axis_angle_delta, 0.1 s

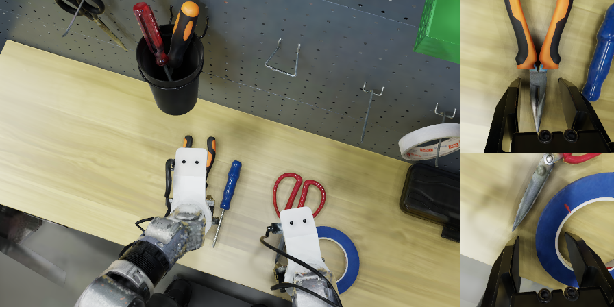R 239 -106 13, 21 14 -97, 52 -85 -2, 45. L 296 90 13, 38 11 -92, 27 -96 0, 37. Camera 159 -20 964, 24 8 -97, 33 -94 0

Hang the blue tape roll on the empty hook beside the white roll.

right position: -0.2 -0.2 -0.2; rotation: -0.99 0.17 0.03 0.7; gripper: 4.4
left position: 0.0 0.1 0.0; rotation: 0.44 -0.37 0.82 0.2; gripper: 3.6
